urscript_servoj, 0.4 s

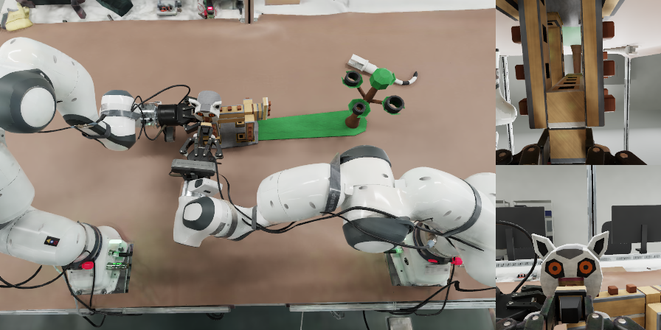R joints 77 56 11 -75 -97 83 132, 333 154 195, 99 -11 0, -11 -99 0, 30. L joints -16 25 -1 -137 -106 100 -15, 424 146 157, 7 -100 -2, 100 7 0, 32. Camera -94 18 1032, 35 1 -94, -1 -100 -1
servoj([1.3505, 0.9830, 0.1895, -1.3152, -1.6861, 1.4429, 2.3115]) # right
rq_move(165) # right
servoj([-0.2814, 0.4331, -0.0162, -2.3951, -1.8458, 1.7463, -0.2667]) # left
rq_move(161) # left

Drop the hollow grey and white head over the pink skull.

servoj([1.3507, 0.9788, 0.1891, -1.3120, -1.6889, 1.4443, 2.3074]) # right
rq_move(254) # right
servoj([-0.2809, 0.4329, -0.0161, -2.4006, -1.8473, 1.7449, -0.2611]) # left
rq_move(254) # left
